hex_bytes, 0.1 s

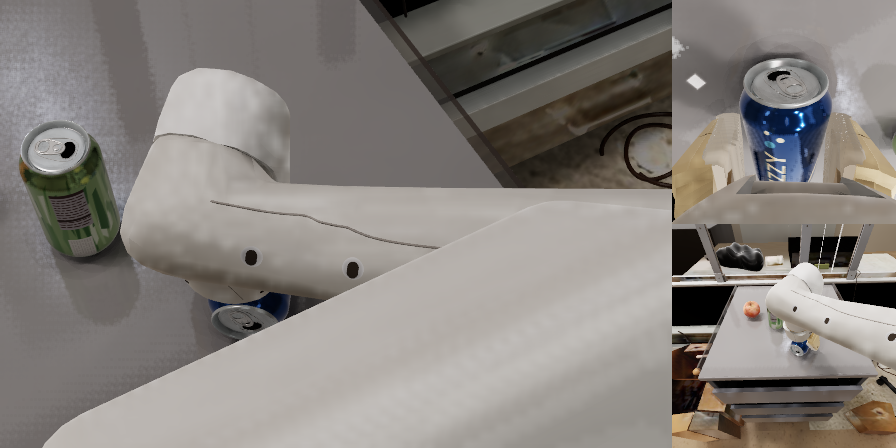R -66 770 478, 3 94 34, -100 0 10, 81. Camera 795, 0 83 56, 100 0 0

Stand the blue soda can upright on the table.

7FC8018007FA8027F0BFD
